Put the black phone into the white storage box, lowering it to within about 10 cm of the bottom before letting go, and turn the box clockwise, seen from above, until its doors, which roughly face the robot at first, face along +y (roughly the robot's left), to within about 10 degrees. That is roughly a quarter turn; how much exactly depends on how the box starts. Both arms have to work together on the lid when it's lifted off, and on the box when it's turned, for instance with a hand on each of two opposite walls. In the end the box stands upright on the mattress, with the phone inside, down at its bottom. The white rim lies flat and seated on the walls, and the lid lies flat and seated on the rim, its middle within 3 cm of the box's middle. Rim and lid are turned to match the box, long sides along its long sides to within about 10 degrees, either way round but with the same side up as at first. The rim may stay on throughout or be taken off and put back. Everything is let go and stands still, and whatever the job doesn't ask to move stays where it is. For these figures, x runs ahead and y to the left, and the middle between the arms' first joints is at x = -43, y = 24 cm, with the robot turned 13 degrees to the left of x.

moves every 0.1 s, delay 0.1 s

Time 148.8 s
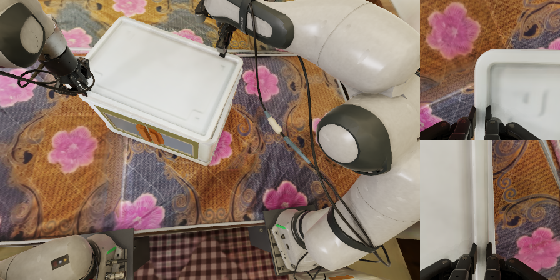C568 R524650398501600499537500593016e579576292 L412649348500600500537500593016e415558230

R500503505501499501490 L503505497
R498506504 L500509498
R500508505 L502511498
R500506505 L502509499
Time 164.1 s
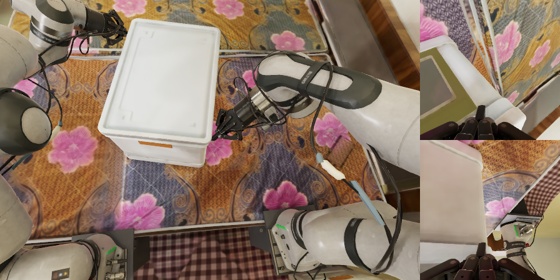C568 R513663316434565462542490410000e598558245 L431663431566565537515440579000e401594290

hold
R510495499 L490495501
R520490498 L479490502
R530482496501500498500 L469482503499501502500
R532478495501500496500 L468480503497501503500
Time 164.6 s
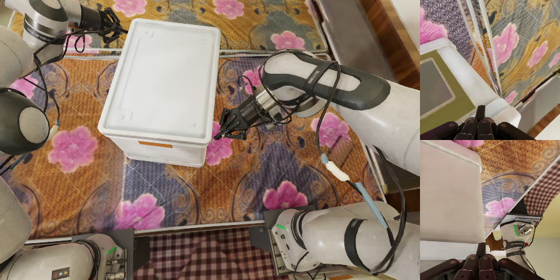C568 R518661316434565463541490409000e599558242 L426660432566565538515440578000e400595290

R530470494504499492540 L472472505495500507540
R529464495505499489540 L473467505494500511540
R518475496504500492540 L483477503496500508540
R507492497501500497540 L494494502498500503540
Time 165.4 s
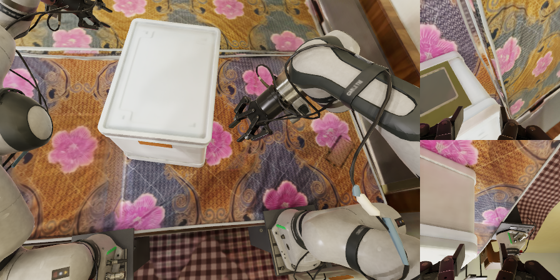C568 R529648315442575467541491409056e603560228 L415648433559574533521447582057e398599293

R502500499500500500528 L498502501500500501527
R501500499500500500519 L500501501500500501517
R500500499500500500509 L500499500500500500507
hold
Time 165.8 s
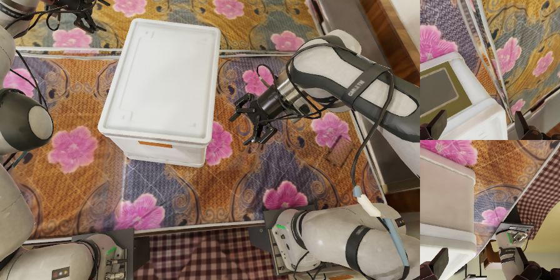C568 R530648314442575467540491409089e603560228 L414649433558574533521447582089e398600293

hold
hold
hold
hold
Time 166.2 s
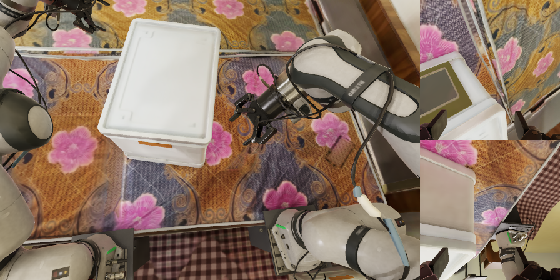C568 R530648314442575467540491409089e603560227 L414649433558574532521447582089e398599293

hold
hold
hold
hold
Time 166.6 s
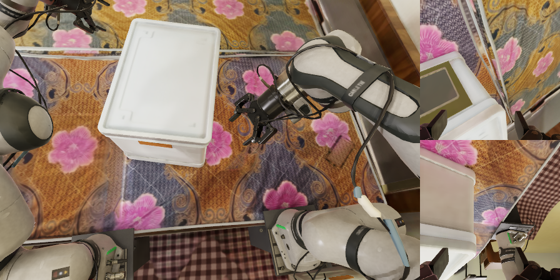C568 R530648314442575467540491409089e603560227 L414649433558574533521447582089e398600293

hold
hold
hold
hold
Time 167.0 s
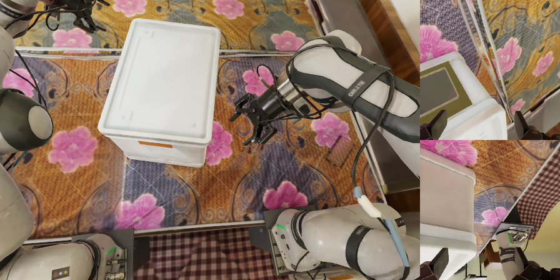C568 R530648314442575467540491409089e603560227 L414649433558574533521447582089e398600293

hold
hold
hold
hold
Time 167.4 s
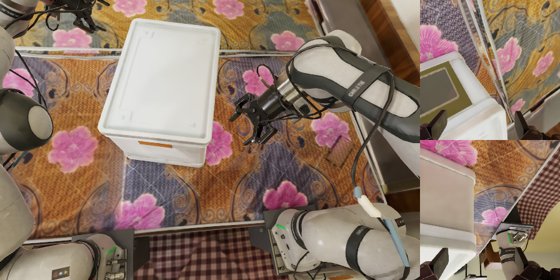C568 R530648314442575467540491409089e603560227 L414649433559574533521447582089e398600293

done
